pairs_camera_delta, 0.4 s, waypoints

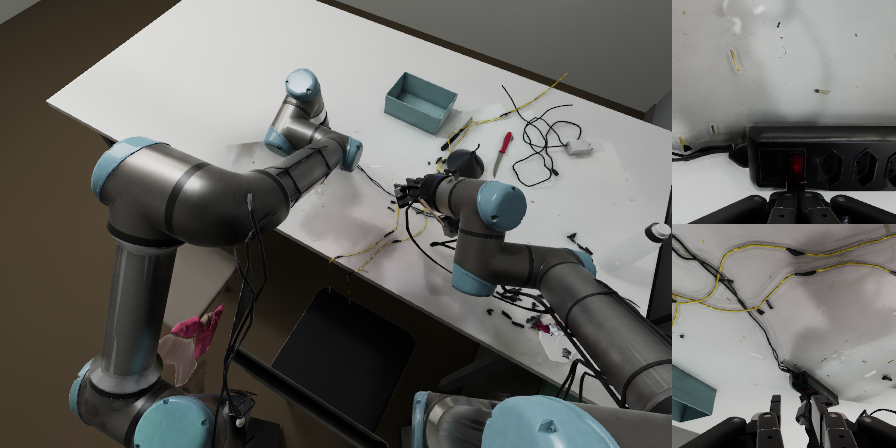R 159 -88 889, -35 -20 91, -87 42 -25, 29. L -44 -249 1162, 11 21 97, -92 -35 18, 0. Camera 952, 2 -49 -87

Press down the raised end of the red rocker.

R: position x=+0 y=+0 z=+0 rotation rx=+0.0 ry=+0.0 rz=+0.1 grip=+1 | L: position x=-2 y=+3 z=+4 rotation rx=-0.1 ry=-0.1 rz=-0.2 grip=-1
